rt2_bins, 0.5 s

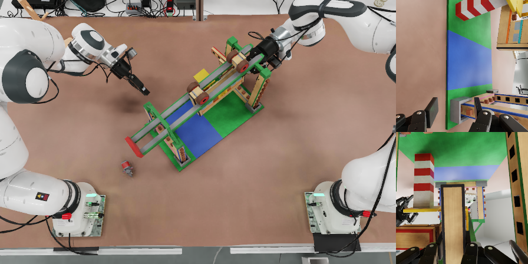R 494 -158 205, -59 76 -25, -79 -61 0, 32. L 456 256 104, -49 -66 -57, -46 -36 81, 54. Camera -87 15 1036, 35 1 -94, -1 -100 -1

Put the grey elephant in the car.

0 128 128 128 128 128 128 254 89 163 122 177 170 161 97
